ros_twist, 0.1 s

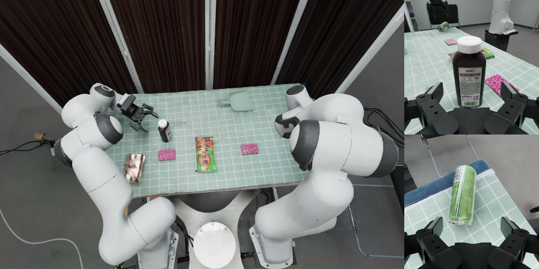R 368 -481 124, -29 -41 -86, -88 48 7, 85. L 529 267 111, -47 -81 -34, -87 49 1, 85. Camera -102 48 1158, 47 -2 -88, -7 -100 -1

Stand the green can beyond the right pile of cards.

right_twist: {linear: {x: -0.002, y: -0.020, z: -0.041}, angular: {x: -0.10, y: 0.03, z: -0.09}}
right_gripper: {position: 0.085}
left_twist: {linear: {x: 0.008, y: 0.012, z: 0.009}, angular: {x: 0.00, y: 0.00, z: 0.00}}
left_gripper: {position: 0.085}
